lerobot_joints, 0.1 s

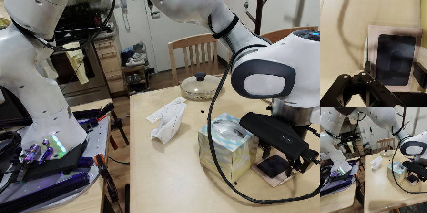R joints -16 50 -8 -91 9 139 -46, 620 -275 11, -3 1 -100, -31 95 1, 68. Camera 316 -590 478, 5 85 -53, 97 -17 -17
{"j1.pos": -16.4, "j2.pos": 49.9, "j3.pos": -8.3, "j4.pos": -91.3, "j5.pos": 9.4, "j6.pos": 139.0, "j7.pos": -46.0, "grip.pos": 77}

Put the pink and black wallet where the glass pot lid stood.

{"j1.pos": -15.0, "j2.pos": 47.2, "j3.pos": -8.6, "j4.pos": -91.0, "j5.pos": 8.9, "j6.pos": 136.0, "j7.pos": -42.3, "grip.pos": 32}
